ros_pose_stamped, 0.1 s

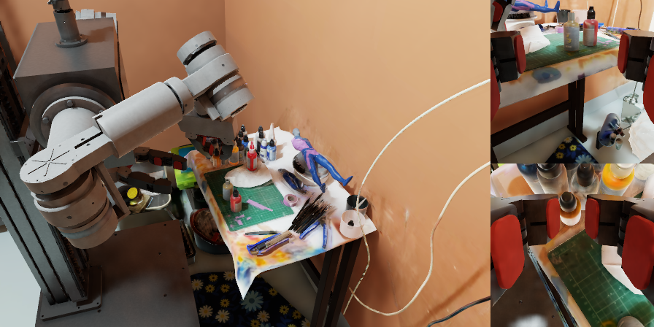R 343 179 73, 20 43 -88, 88 -48 -4, 38. L 185 111 61, 85 -52 -9, -53 -85 -4, 106. Camera 139 -895 884, 22 75 -62, 96 -27 0
right_pose: {position: {x: 0.3431, y: 0.1786, z: 0.0726}, orientation: {x: -0.836, y: -0.489, z: -0.202, w: 0.142}}
right_gripper: {position: 0.0379}
left_pose: {position: {x: 0.1847, y: 0.1109, z: 0.0609}, orientation: {x: 0.705, y: -0.215, z: 0.654, w: 0.171}}
left_gripper: {position: 0.1060}

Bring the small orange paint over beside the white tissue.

right_pose: {position: {x: 0.3430, y: 0.1786, z: 0.0726}, orientation: {x: -0.837, y: -0.489, z: -0.201, w: 0.143}}
right_gripper: {position: 0.0497}
left_pose: {position: {x: 0.1882, y: 0.1131, z: 0.0596}, orientation: {x: 0.706, y: -0.214, z: 0.654, w: 0.168}}
